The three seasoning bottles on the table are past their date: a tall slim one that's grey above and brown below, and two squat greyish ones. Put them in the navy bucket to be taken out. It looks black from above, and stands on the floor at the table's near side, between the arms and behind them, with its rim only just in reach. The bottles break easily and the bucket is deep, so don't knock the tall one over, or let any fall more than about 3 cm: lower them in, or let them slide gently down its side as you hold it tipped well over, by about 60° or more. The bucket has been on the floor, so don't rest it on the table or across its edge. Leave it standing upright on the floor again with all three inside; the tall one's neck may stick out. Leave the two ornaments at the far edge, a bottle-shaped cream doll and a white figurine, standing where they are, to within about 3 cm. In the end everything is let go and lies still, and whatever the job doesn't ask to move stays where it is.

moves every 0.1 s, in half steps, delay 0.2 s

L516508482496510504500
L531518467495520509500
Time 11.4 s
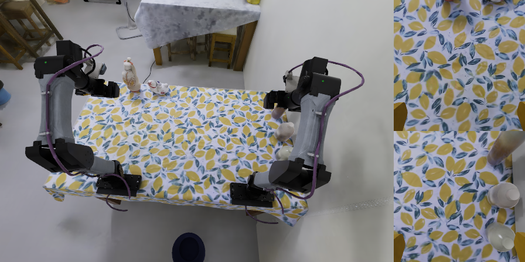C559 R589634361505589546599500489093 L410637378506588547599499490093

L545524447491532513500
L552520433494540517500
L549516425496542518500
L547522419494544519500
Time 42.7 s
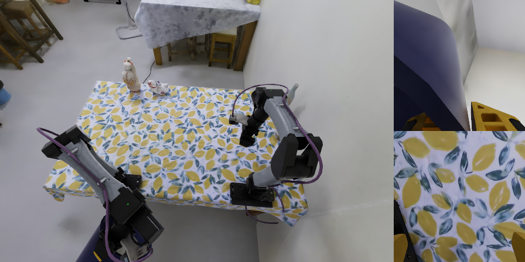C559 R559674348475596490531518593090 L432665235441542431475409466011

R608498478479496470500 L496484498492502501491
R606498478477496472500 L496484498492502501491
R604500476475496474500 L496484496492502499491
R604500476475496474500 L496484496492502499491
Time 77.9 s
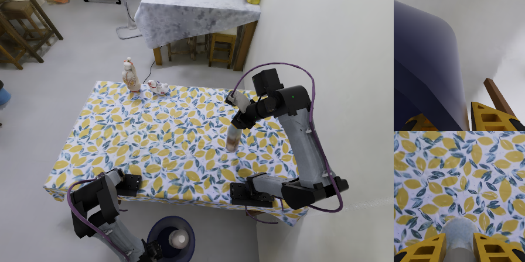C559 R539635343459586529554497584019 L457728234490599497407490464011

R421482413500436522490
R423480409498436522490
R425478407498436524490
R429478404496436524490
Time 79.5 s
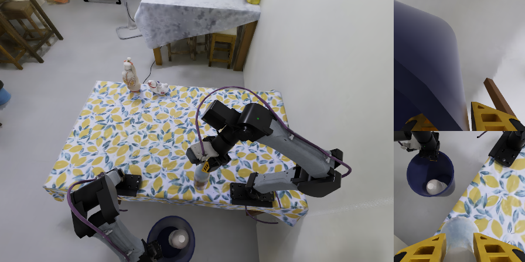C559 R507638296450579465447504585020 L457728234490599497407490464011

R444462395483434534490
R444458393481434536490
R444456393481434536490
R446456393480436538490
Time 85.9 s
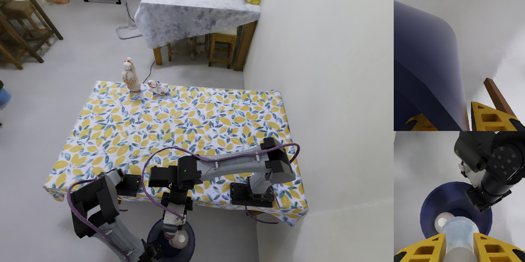C559 R485668257483569430401489513020 L457728234490599497407490464011

R490604497509488507490
R484602496509488509490
R485602495511486507490
R495606492512484503490
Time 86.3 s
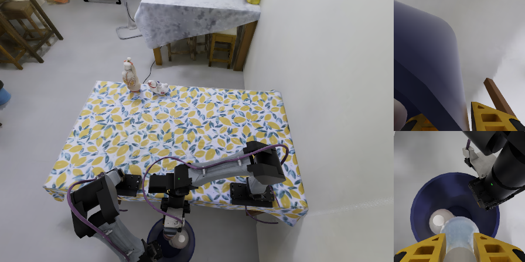C559 R483682256485570430401485506020 L457728234490599497407490464011

R505608491516484496490
R511610493516486495490
R511608491517490492490
R513608491517496488490
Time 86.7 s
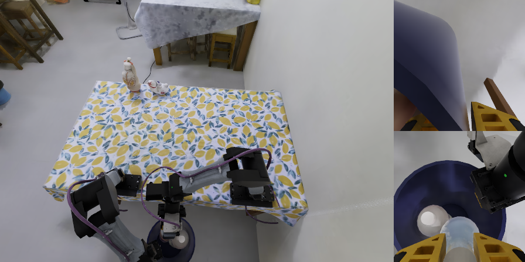C559 R479696253488571431402481498020 L457728234490599497407490464011

R513608487521500488490
R513608485523502488490
R511604485523508490490
R511602487523512490490
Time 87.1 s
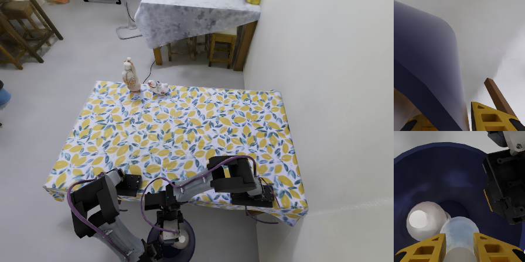C559 R477710249491575434402480491020 L458728234491600497407490464011

R516594495521516488490
R516586502519518488490
R519574510517518488490
R519566514515516489490
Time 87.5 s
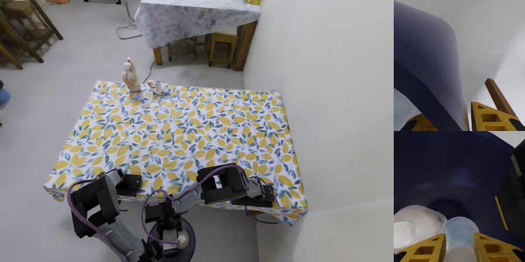C559 R475721243489578438403478489020 L458728234491600497407491464011

R528562521517514484490
R537564529518514480490
R547570534522514476490
R554572539524512474490 L504500504
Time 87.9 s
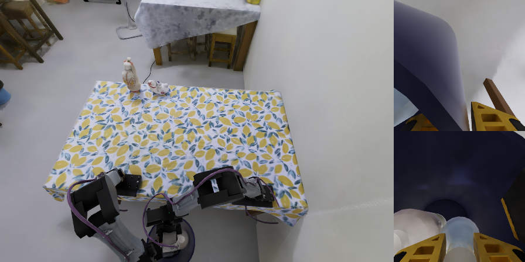C559 R474724241486578439403476492020 L457728234490599496407489464011

R558574541525512471490 L504500502
R560572540525512471490 L504500502
R564578544527512469490 L504500502
R569582546529512467490 L504500502
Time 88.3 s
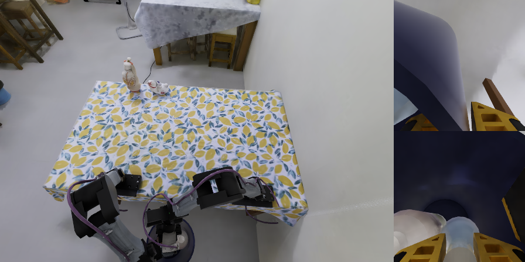C559 R474725241485578439403476493020 L457728234489599496407489464011

R573586547529512465490 L504500502
R573586549531514465490 L504500502
R573586549531512465490 L504500502
R573582549529512465490
R573578547529512465490
R573576547529512465490
R573576547529512465490
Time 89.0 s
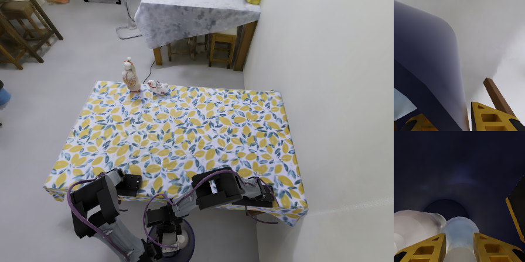C559 R474726241485578439403477494020 L457728234490599497407489464011

R573576547527512465490
R573576547527512465490
R573576547527512465490
R573576547527512465490
R573576547527512465490
R571574546527510467490
R569570546527508469490
R568566544527506469490 L500496496
R568566544527506469490 L500496496
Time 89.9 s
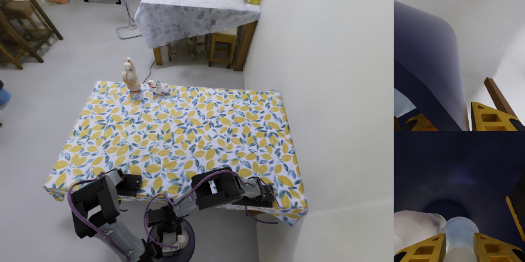C559 R474727242484578440403477496020 L457728235490599498407490464011

R568566544527506469490 L500496496
R548544538522506478518 L500496496
R527522532519508486518 L500496496
R519514530517508488515 L500496496
R511496533515508491500 L502496496
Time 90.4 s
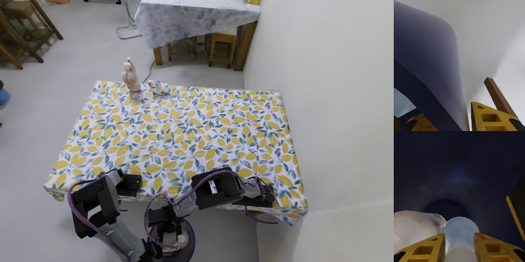C559 R474728242484578440403477496029 L457728235490599498407490464011

R509482535513508493500 L502496496
R508458541514506495507 L502496496
R506434546512506497507 L502496496
R509412551510506499509 L510494497499500494490
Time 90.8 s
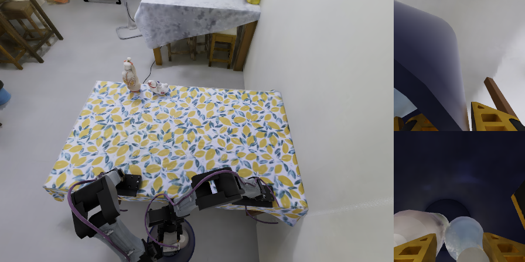C559 R475728242485579440402478496038 L457729235490599498407490464011

R511402555510504501506 L520492496499500490490
R523400550508502503507 L522510496499504490490
R530400545506498503500 L524530494499506490490
R550412543504498498505 L526556494499508488490
